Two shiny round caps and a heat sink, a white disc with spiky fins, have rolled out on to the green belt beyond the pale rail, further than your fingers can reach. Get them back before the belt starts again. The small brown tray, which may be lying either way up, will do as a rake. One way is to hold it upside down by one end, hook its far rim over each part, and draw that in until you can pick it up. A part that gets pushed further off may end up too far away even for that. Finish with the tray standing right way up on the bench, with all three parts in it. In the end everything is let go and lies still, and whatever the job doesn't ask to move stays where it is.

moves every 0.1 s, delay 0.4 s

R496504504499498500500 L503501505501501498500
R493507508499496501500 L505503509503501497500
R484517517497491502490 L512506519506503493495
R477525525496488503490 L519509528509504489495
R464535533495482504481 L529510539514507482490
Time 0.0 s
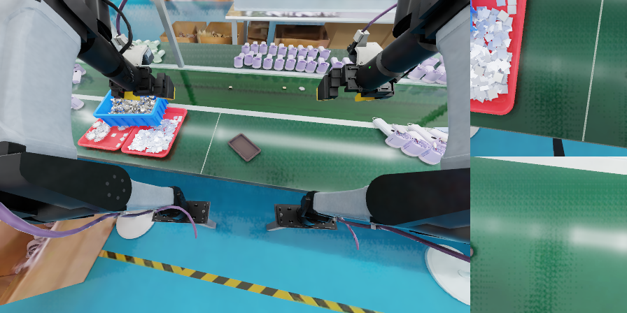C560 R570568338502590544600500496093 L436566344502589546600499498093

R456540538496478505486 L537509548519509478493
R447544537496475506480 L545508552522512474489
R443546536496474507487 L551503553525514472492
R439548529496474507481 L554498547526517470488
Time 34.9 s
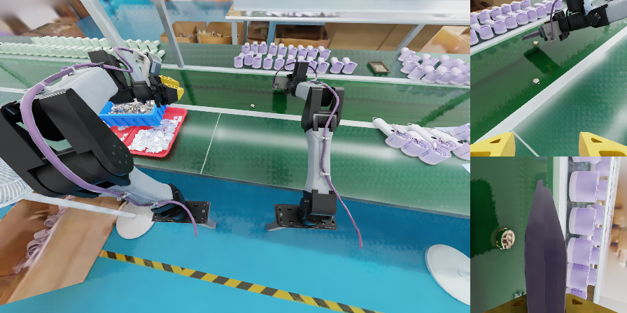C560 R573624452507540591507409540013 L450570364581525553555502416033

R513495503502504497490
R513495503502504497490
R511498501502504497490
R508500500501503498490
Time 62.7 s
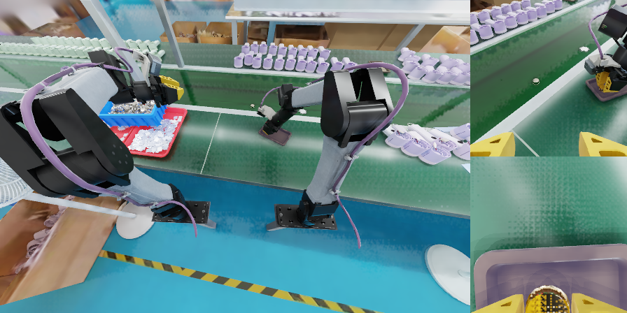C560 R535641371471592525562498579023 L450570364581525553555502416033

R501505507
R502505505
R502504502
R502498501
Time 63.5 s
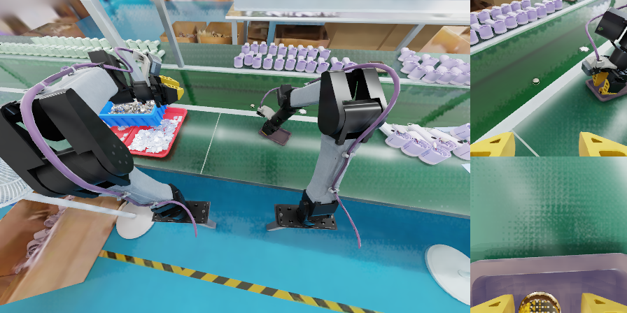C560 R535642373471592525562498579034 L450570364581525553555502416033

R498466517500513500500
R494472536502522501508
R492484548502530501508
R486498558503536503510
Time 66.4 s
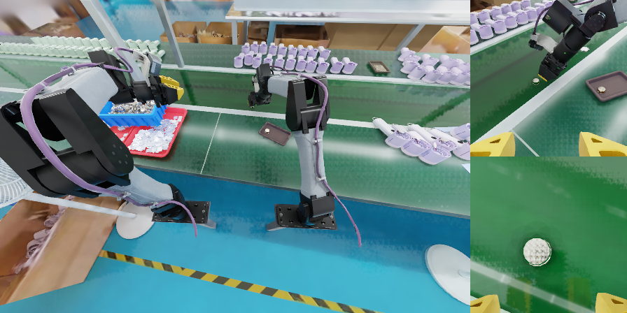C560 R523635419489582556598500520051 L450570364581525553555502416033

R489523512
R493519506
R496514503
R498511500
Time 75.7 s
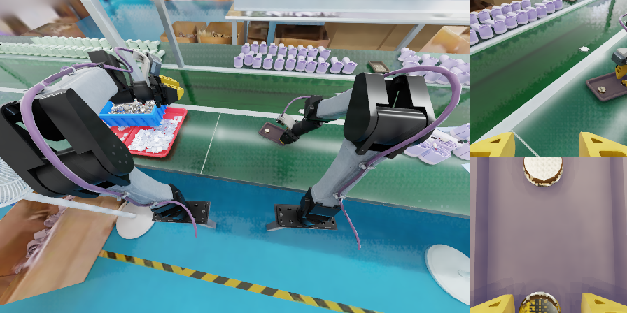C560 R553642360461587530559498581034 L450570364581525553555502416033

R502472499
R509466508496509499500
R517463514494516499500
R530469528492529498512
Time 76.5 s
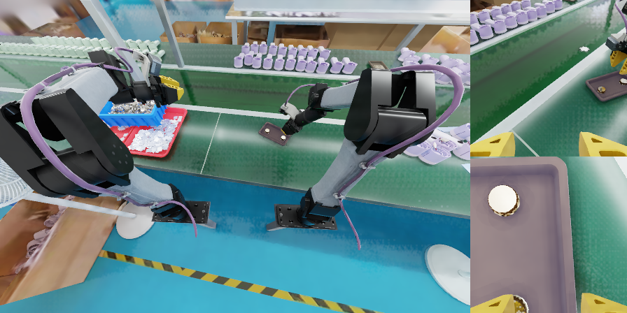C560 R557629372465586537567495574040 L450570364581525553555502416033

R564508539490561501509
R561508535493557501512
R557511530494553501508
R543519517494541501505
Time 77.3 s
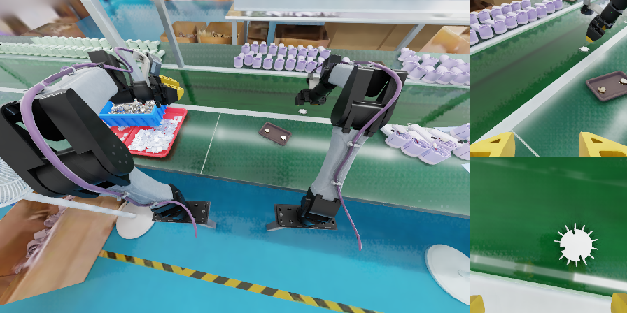C560 R589628407503589546600501491070 L450570364581525553555502416033

R507506495496506498500
R506504494496505497500
R506505494496505497500
R506506493496505497500
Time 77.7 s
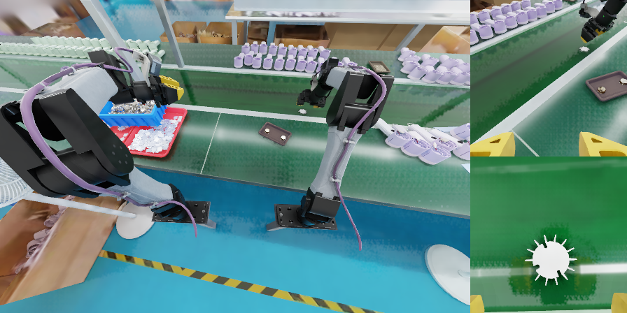C560 R592633408507590543598502478070 L450570364581525553555502416033

R505507493495505498500
R504506494496504498500
R502505495497502499500
R501502497
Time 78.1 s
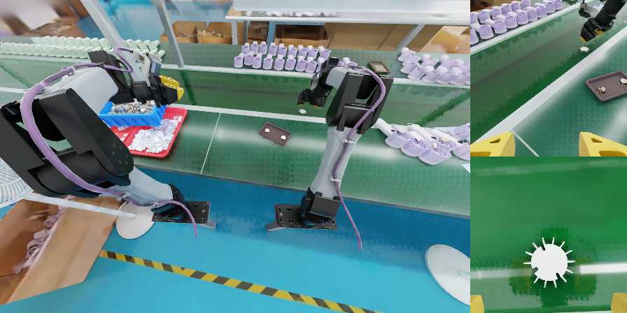C560 R592633408508590542597502477070 L450570364581525553555502416033

hold
hold
hold
hold
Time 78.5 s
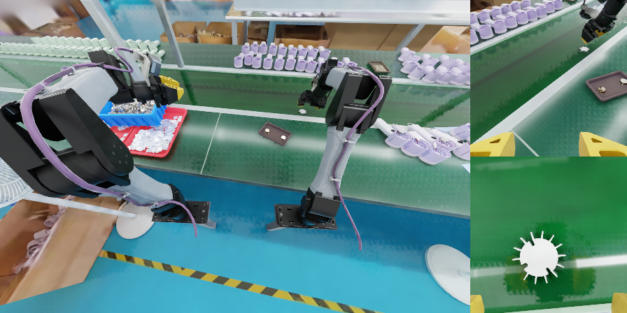C560 R594634407511591539596499474070 L450570364581525553555502416033

hold
R499504503
R498508506
R498516512
R497522517500499500500
R497523517
R497522515500499500500
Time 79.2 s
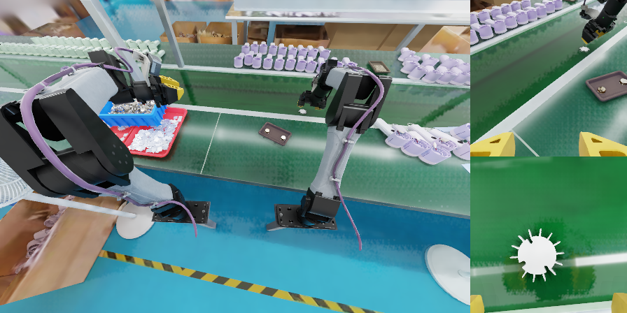C560 R594635407511592538596499474070 L450570364581525553555502416033

R496516511
R496510510501499500500
R495508507500499500500
R496507507
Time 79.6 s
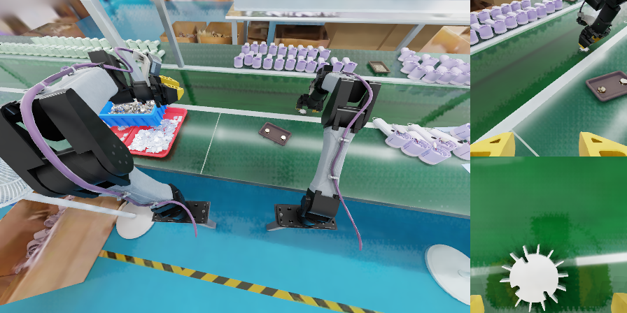C560 R594644410511593536596499473070 L450570364581525553555502416033

R495508504
R495509502
R495509502
R495509502
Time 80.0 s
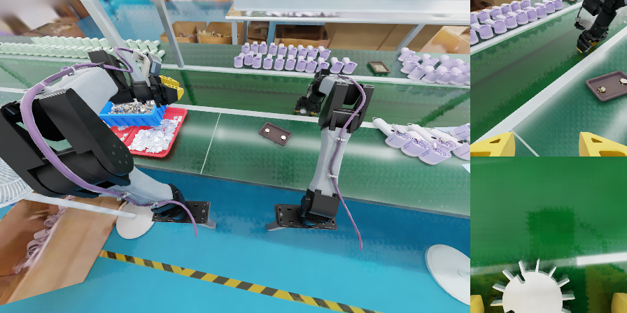C560 R595647412511593536596499474070 L450570364581525553555502416033

R495509502
R495509502
R495509502
R495509501
R495508501
R495509501
R495508500
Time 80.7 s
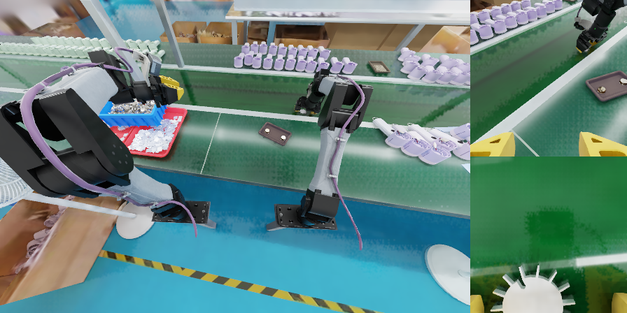C560 R595647412511593536596499474070 L450570364581525553555502416033

R495508500
R496508500
R497508498
R497508497
R497508497
R497508497498499501460
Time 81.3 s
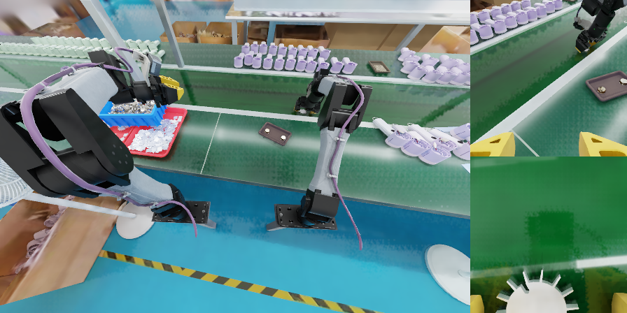C560 R594647413511592537596499474070 L450570364581525553555502416033

R497508497497499501460
R498508495497499501477
R499508494496500501484
R499508493496500501484
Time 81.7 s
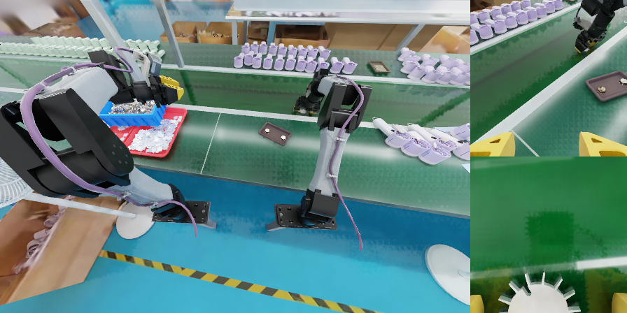C560 R594647413512592538597499474052 L450570364581525553555502416033

R499508493496500501484
R499508493496500501490
R499508492496500501490
R498500491496500501490
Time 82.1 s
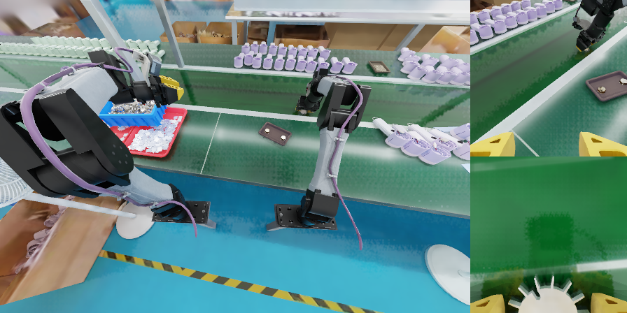C560 R594647414512591539597499474046 L450570364581525553555502416033

R498492490496500501490
R497480487496500501490
R497467484496500501490
R494452480497499501490
R492437476497498501490
R488428473499493500490
R486420475504489499490
R477423474508481497490
R469431473510474497490
R459442472513465497490
R454448475517459497490
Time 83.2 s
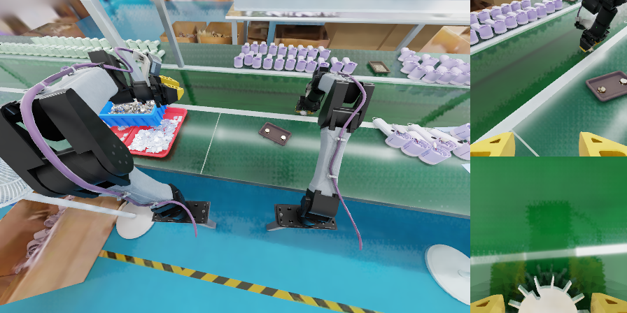C560 R590641406509595531597498477046 L450570364581525553555502416033

R449451475519454496490
R446451476522450496490
R443454477523449497490
R442459475523448498490
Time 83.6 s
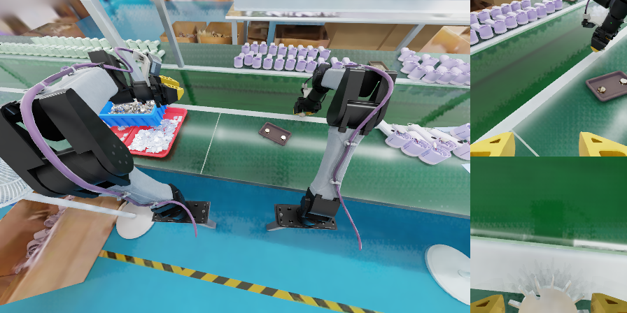C560 R579635391500596529600498504046 L450570364581525553555502416033

R447468477521453499490
R451476478518458500490
R461480485515467501490
R468482490512475502490
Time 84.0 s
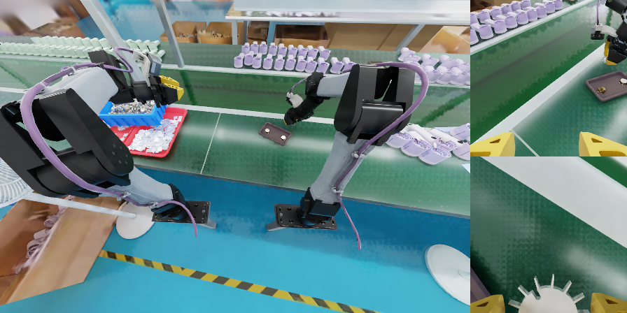C560 R561634377485594532588497548046 L450570364581525553555502416033

R479478497511484502490
R486476501511490503490
R492473505511494503490
R495471507511495503490
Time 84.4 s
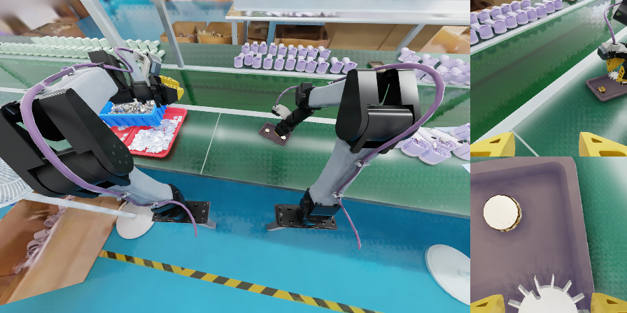C560 R547639366474593527565496576046 L450570364581525553555502416033

R496469509511496503490
R496469508510496503490
R496469508510497503490
R496469508510497503490
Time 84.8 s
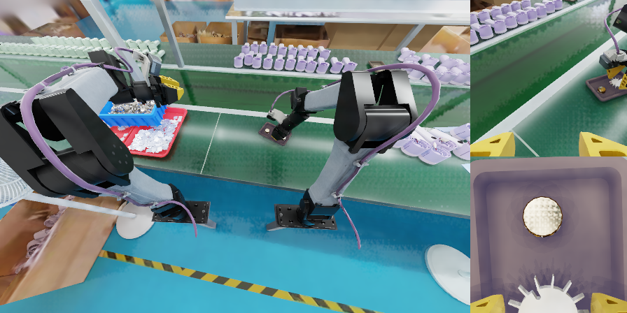C560 R546640365473593526561496579046 L450570364581525553555502416033

R496470507509497503490
R498476506508498502490
R499485504505499501490
R500494502
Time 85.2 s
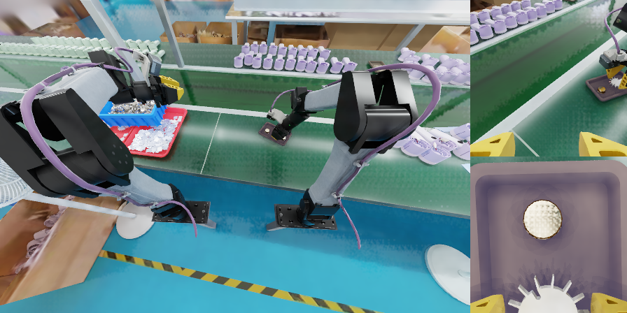C560 R545638365471592528560495580046 L450570364581525553555502416033

hold
hold
hold
R500504501499501500490
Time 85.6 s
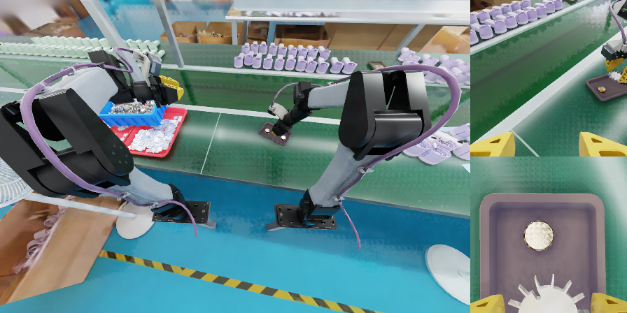C560 R544632367469589533558491581046 L450570364581525553555502416033

R500507501498500500490
R499516501496500500490
R498524502493500500490
R498529502492500500490
R498530503492500500490
R498521504494500500490
R498513506497500500490
R498509506
R498508505
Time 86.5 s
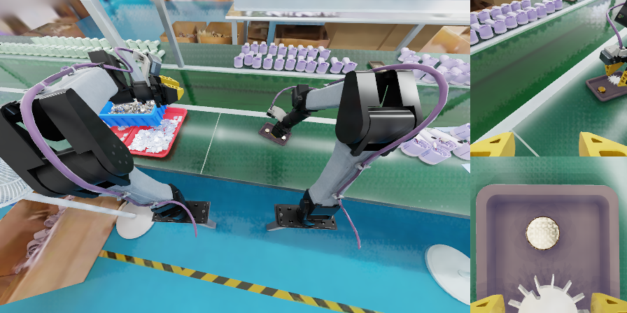C560 R544639366469591527558496581046 L450570364581525553555502416033

R498508505498500500514
R498508504498500500508
R498508504498500500505
R499507503
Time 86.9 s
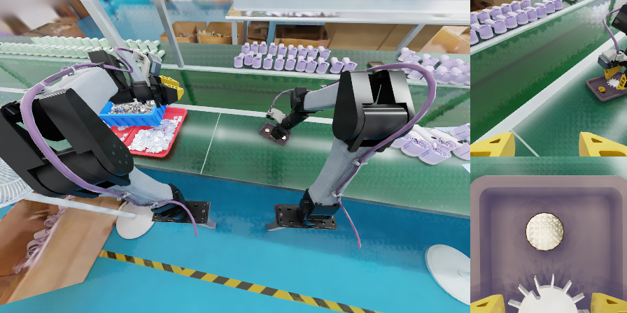C560 R544640366469591527558496581046 L450570364581525553555502416033

R499504502
hold
hold
R500497500
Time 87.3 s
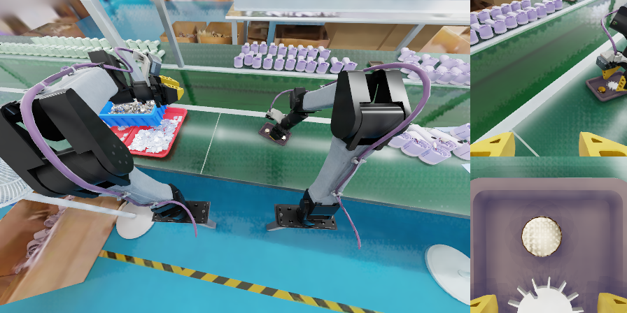C560 R544642367469591526558497581053 L450570364581525553555502416033

R501493499
R501483498
R502475495
R506461490
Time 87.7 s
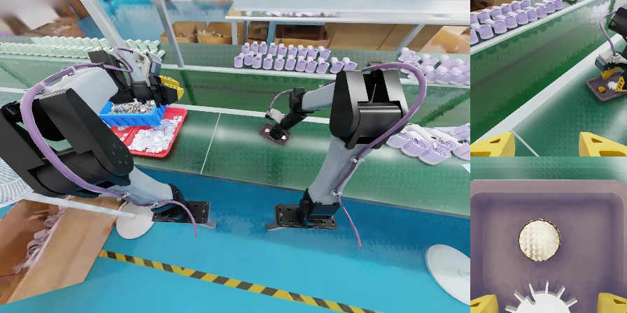C560 R543642368468591526558497582053 L450570364581525553555502416033

R511448485
R519436478498500500510
R526431472498500500510
R530438467497500500513
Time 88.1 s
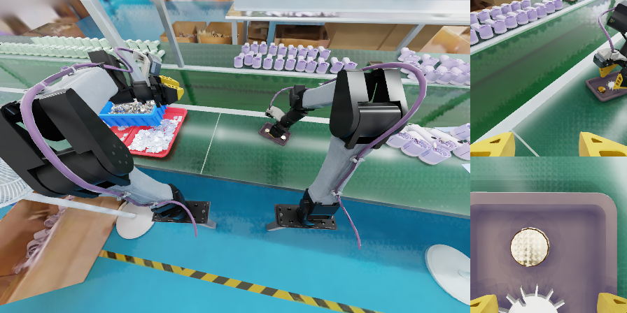C560 R543638369468591526558496581053 L450570364581525553555502416033

R528447462495499500508
R520461465494498500500
R514471468494498500500
R507481474495498501500
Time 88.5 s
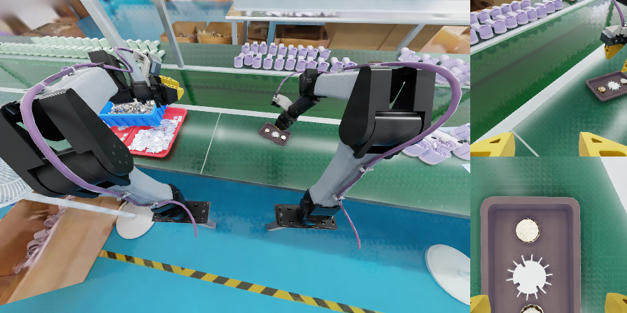C560 R550619368469590530559493581066 L450570364581525553555502416033

R503486479497499501500
R502488483
R502488486
R502488487
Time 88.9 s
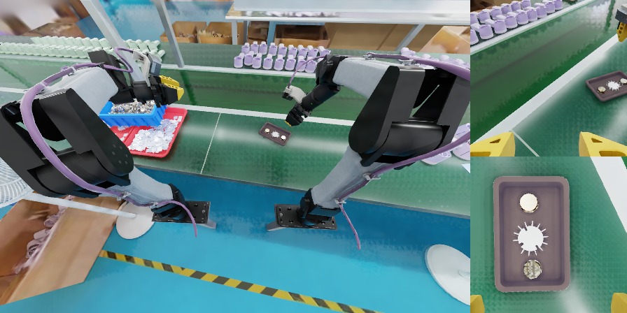C560 R555611363469591526558496581070 L450570364581525553555502416033

R502489487
R502491489
R501496492
R500501495
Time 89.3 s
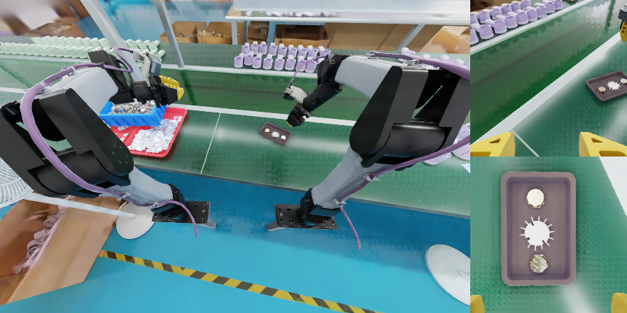C560 R555610361469591526558496582070 L450570364581525553555502416033

R500503497
R500503499
R500503499
R500503499
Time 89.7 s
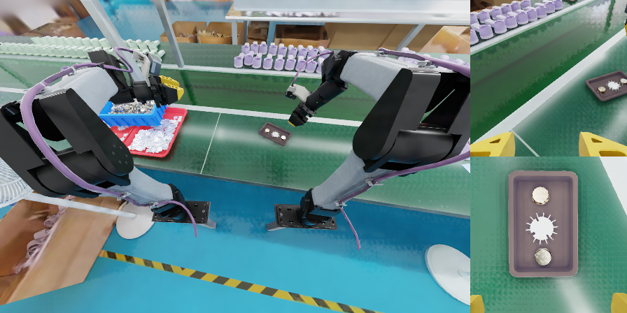C560 R556607359469591526558497581070 L450570364581525553555502416033

R500503499
R500503499
R500502500
hold
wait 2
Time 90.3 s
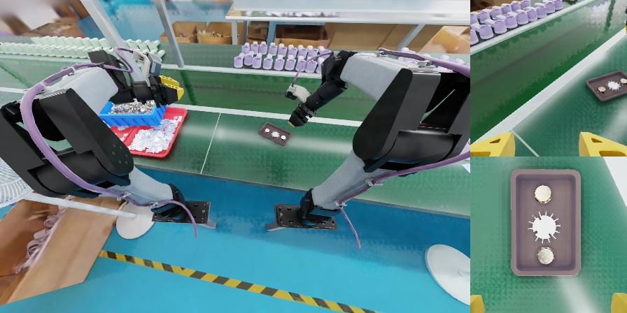C560 R556608359469591525558497582070 L450570364581525553555502416033

hold
hold
hold
hold
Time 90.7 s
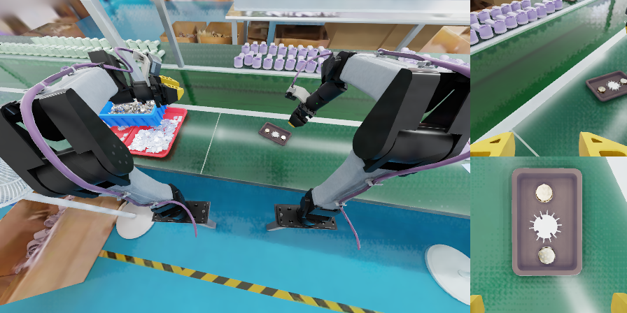C560 R556608359469591525558497582070 L450570364581525553555502416033

hold
hold
hold
hold
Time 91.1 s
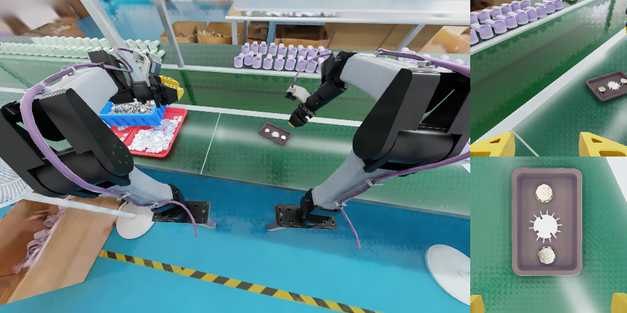C560 R556608359469591525558497582070 L450570364581525553555502416033

hold
hold
hold
hold
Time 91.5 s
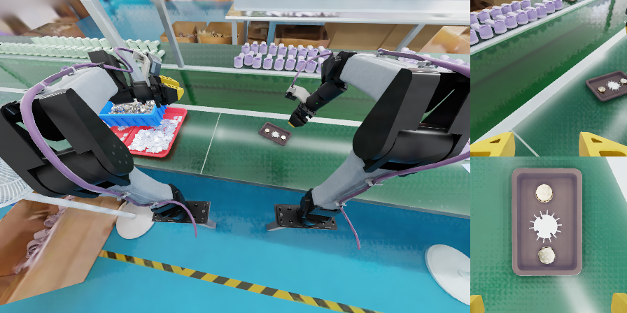C560 R556608359469591525558497582070 L450570364581525553555502416033

done
